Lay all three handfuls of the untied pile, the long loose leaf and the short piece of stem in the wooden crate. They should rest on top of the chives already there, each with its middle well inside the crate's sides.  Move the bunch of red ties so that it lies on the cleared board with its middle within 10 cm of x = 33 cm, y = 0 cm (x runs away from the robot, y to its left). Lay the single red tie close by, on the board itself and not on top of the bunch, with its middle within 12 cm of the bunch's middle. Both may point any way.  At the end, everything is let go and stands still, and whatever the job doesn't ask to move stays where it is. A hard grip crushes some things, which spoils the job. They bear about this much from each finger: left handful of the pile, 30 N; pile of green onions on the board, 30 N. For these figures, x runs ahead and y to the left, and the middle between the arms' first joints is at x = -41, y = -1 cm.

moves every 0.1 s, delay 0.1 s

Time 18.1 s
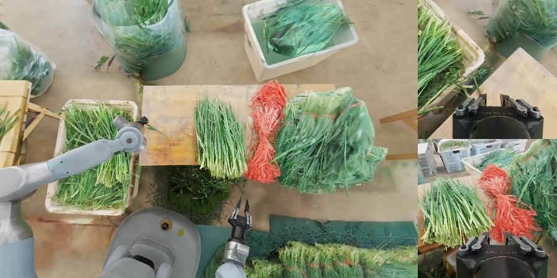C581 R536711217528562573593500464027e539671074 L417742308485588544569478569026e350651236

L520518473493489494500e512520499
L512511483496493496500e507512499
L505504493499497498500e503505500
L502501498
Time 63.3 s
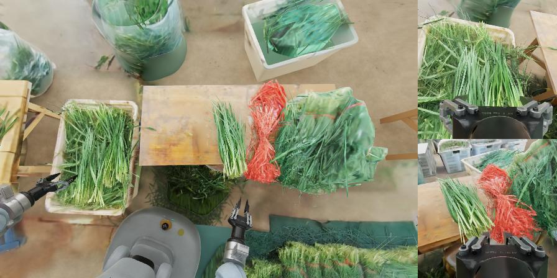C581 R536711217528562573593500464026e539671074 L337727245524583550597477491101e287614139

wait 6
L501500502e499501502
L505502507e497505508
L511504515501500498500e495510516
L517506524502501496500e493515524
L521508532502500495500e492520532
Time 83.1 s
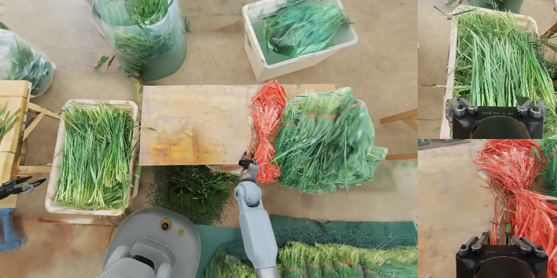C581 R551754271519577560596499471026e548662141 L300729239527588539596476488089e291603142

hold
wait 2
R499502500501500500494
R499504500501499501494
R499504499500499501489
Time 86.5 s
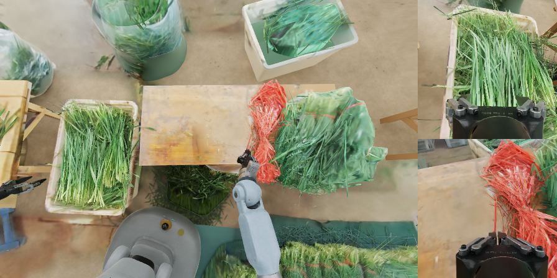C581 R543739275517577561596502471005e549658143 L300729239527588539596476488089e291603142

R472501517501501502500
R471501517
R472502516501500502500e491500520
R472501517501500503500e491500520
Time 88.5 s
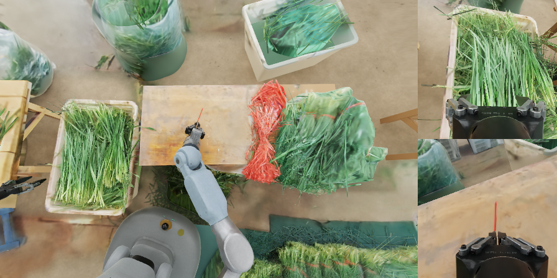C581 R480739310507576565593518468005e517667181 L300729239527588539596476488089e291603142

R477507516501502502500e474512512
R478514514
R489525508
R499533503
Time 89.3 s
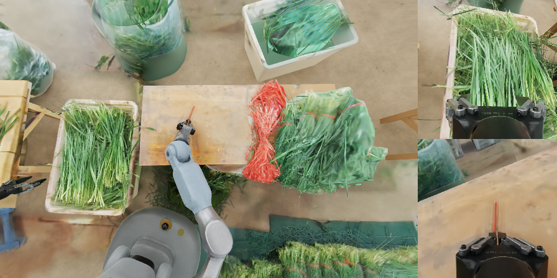C581 R471752316506576565592521467007e504674186 L300729239527588539596476488089e291603142

R503502500500500500510
R502501500
R502501500
R502501500
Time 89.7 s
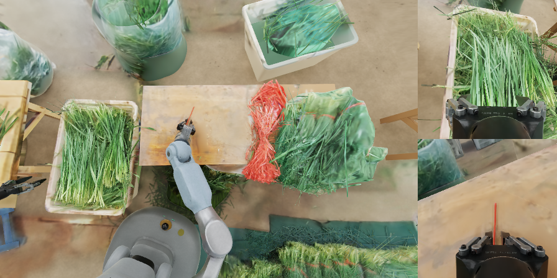C581 R471753316506576565592521467017e505674186 L300729239527588539596476488089e291603142

R502501500
R501488498
R500474497
R502457497501500500494
R504449495501500500494e519489494
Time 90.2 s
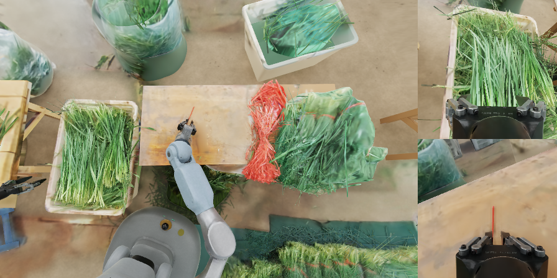C581 R473744314507576565592520466016e509672185 L300729239527588539596476488089e291603142

R510448494501499500491e521488492
R513449494501499501493
R514457495501500501495
R511463496501499500495
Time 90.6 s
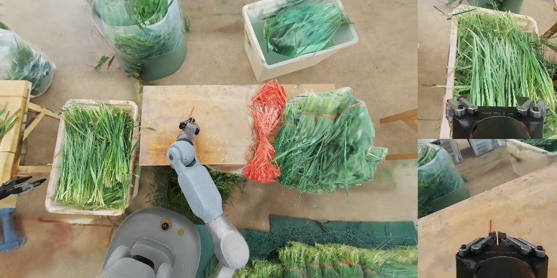C581 R480725312507576565592521466002e516667182 L300729239527588539596476488089e291603142

R503481497
R500492500
R497500499
R498500499
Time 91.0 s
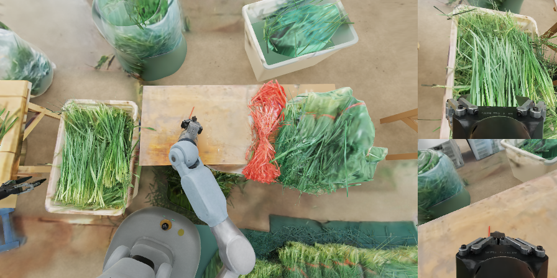C581 R481720311506575565592521467000e519664181 L300729239527588539596476488089e291603142

R498500499500500500504
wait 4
R504501501e501500500
R517503505501500499500e505498497
R536506510503500498500e510496493
R558507512504500496500e516494489
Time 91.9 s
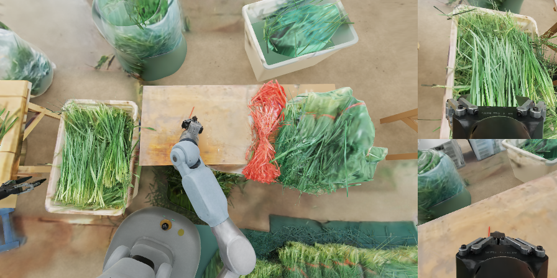C581 R486721313506574567593521469000e521663180 L300729239527588539596476488089e291603142

R572508510504500495500e520492486
R584510506504499494500e522491483
R592511500503499493500e523490480
R599512491502498492500e523490479
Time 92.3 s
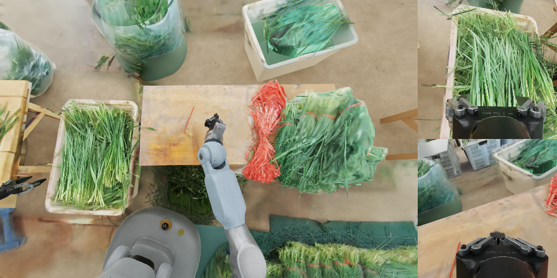C581 R517725316509569572595515473000e529660173 L300729239527588539596476488089e291603142

R599511483500497492500e523489477
R598513474498498493500e522489477
R593511467497498494500e520489477
R585511462496497495500e518490477
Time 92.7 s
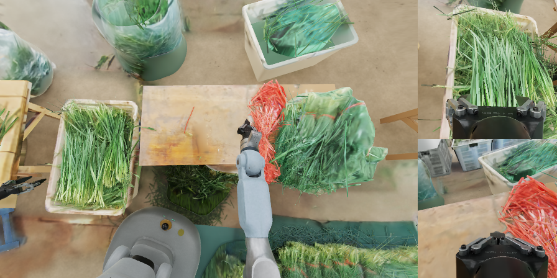C581 R549730308511569572597507478000e537656165 L300729239527588539596476488089e291603142

R575509460496498496500e515492479
R562507463496499497500e512493482
R545505470496499498500e508494487
R527502482e505496493
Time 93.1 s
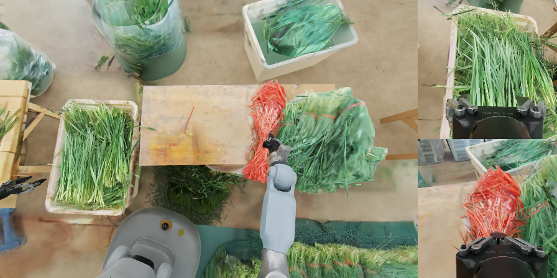C581 R578734292512572568598501482000e543653157 L300729239527588539596476488089e291603142

R512500493e502498497
R503499498
R501498500
R501498500
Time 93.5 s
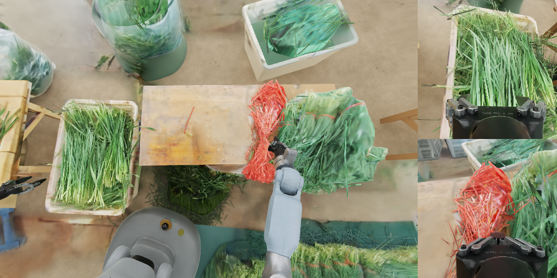C581 R581734290512573567598500482000e544653156 L300729239527588539596476488089e291603142

R501498500
R502499500
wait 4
R502514504
R503529508
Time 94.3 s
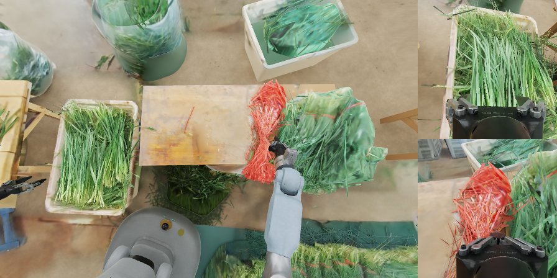C581 R581735291512572568598500482000e542654158 L300729239527588539596476488089e291603142

R504535505
R508533502
R509531502
R503528500
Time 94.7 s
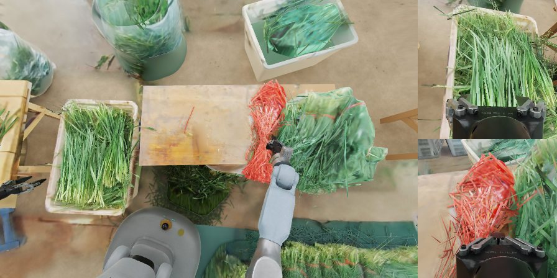C581 R581748294511572568598501483000e537661164 L300729239527588539596476488089e291603142

R500522498
R492511498499500499500
R483504499499498500500
R476500500500497501500
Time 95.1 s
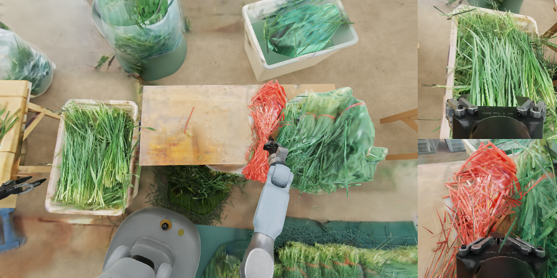C581 R579754293512573567599499483000e534664166 L300729239527588539596476488089e291603142

R476500500500497500500
R468501500499496501500
R461500501499495501500
R459500501499495501500
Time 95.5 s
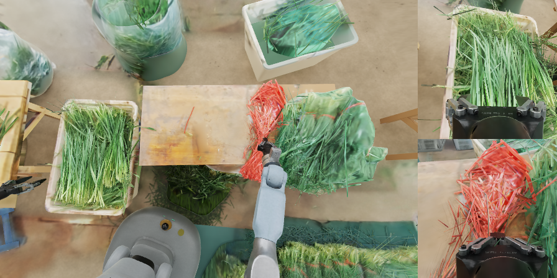C581 R569754293510574567599498487000e538662162 L300729239527588539596476488089e291603142

R459501501499495501500
R457501500499495501500
R457501499499495501500
R456502499499494501500e502493499
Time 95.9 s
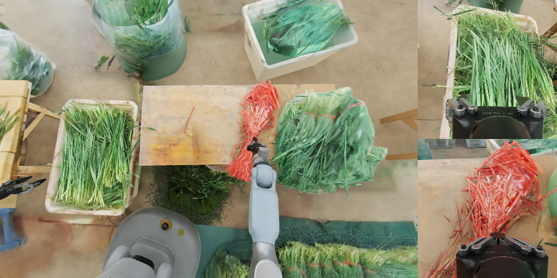C581 R555753293506574567600498493000e540660160 L300729239527588539596476488089e291603142

R457502499499495501500e501492501
R459502498499495501500
R458501499499494501500
R460501498499495500500
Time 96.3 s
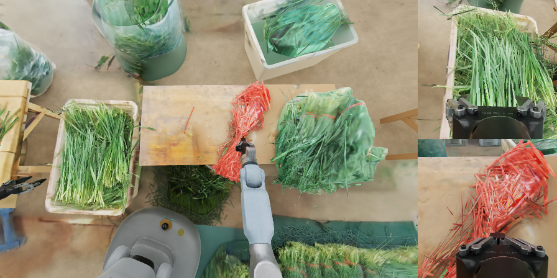C581 R541754293502575566600499499000e540659160 L300729239527588539596476488089e291603142

R460501498499495500500
R457501498499495501500
R458501498499495501500
R458501499499495501500
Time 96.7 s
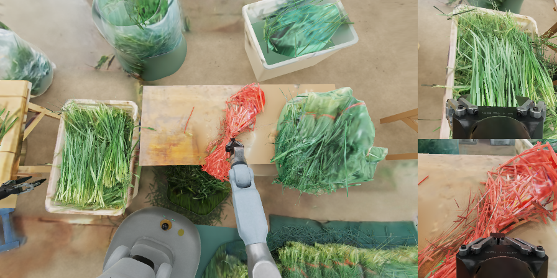C581 R525754292497575566600499506000e540658161 L300729239527588539596476488089e291603142

R459501499499495501500
R459501498499495501500e495495510
R460500498499495500500e494494510
R460500498499495500500
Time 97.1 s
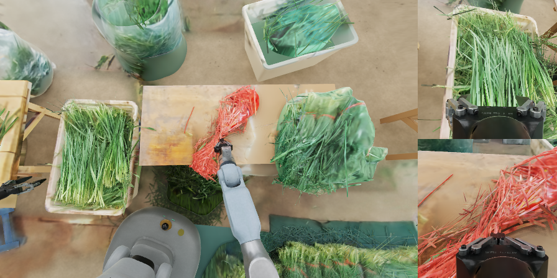C581 R510754292493576565599499512000e538658164 L300729239527588539596476488089e291603142

R459501498498495500500
R460501497498495500500
R459500498499495501500
R461501497499495501500
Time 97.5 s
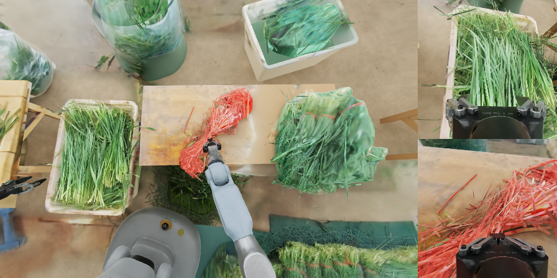C581 R495754292489577563598499518000e535657168 L300729239527588539596476488089e291603142

R461502497499495501500
R466502497499497500500e491495512
R472501497e491494511
R479498498
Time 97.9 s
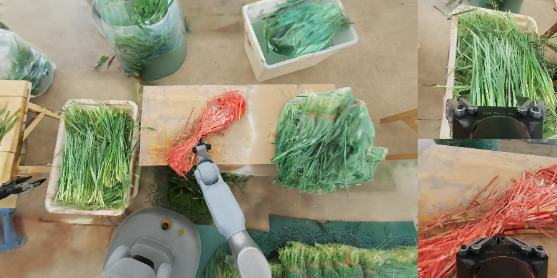C581 R483754292487577562597499522000e532657171 L300729239527588539596476488089e291603142

R483497498
R490488499
R494479500
R498461501
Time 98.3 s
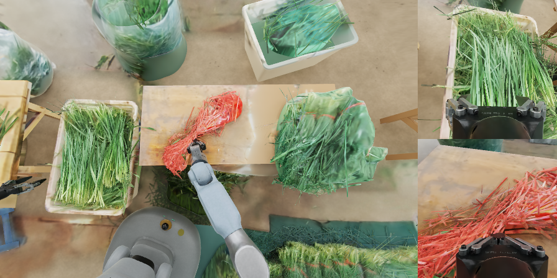C581 R479750291486578562597499523000e532653172 L300729239527588539596476488089e291603142

R499450500e509466497
R497442495501499501540e511459493
R498443487500498500540
R500448477500499499540
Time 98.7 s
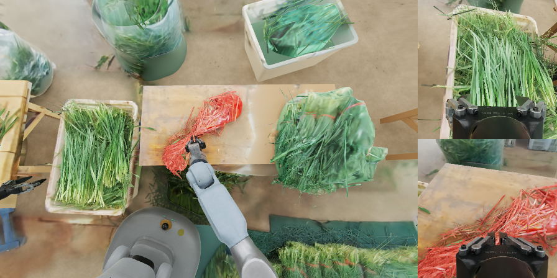C581 R479729289486578561597500523028e536641169 L300729239527588539596476488089e291603142

R497448472501499500532
R494456473500499501520e511464480
R495463477500499500509e506463484
R498480487
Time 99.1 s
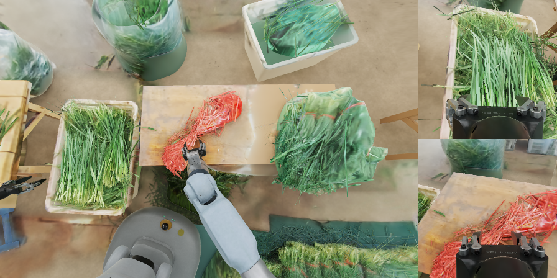C581 R479710279485577562597500523059e541630162 L300729239527588539596476488089e291603142

R500495495
R499503497
R499502498
R499501498
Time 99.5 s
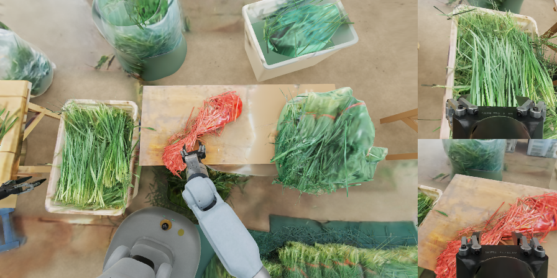C581 R479709278486577562597499523059e541626160 L300729239527588539596476488089e291603142

R499501498
hold
hold
hold
hold
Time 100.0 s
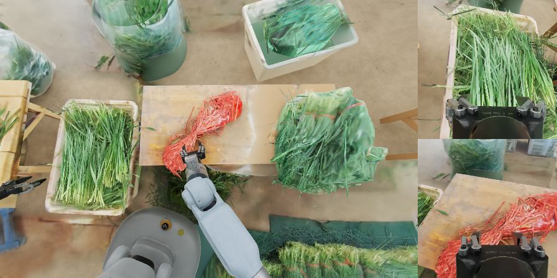C581 R478709278486577562597499523059e541626160 L300729239527588539596476488089e291603142

hold
hold
hold
hold
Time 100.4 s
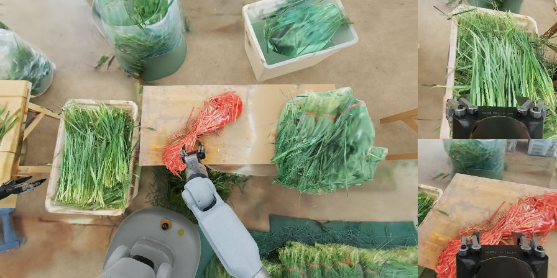C581 R478709278486577562597499523059e541626160 L300729239527588539596476488089e291603142

hold
hold
hold
hold
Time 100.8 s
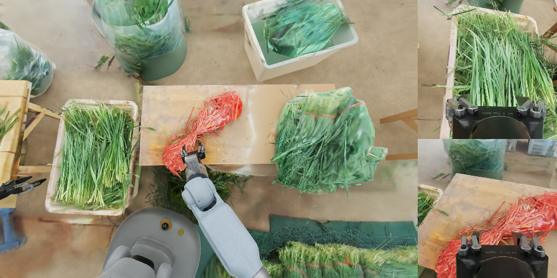C581 R478709278486577562597499523059e541626160 L300729239527588539596476488089e291603142

done
